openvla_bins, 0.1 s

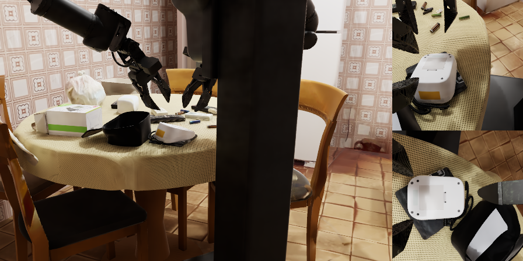R -23 -74 1429, -40 92 -4, -60 -23 77, 69. L -117 -91 1346, 42 70 58, -68 67 -31, 40. Camera 435, 0 -96 -28

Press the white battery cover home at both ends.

done
